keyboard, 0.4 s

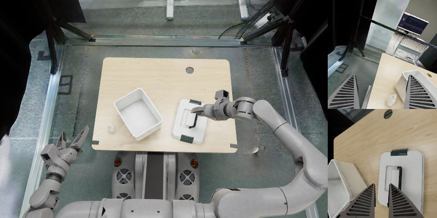R 172 1147 449, -45 85 28, 85 50 -15, 32. L -397 1067 325, 6 43 90, 93 -36 11, 119. Camera 1308, 1 93 38, 100 -1 0

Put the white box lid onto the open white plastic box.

R> d21 f25 s6 e2
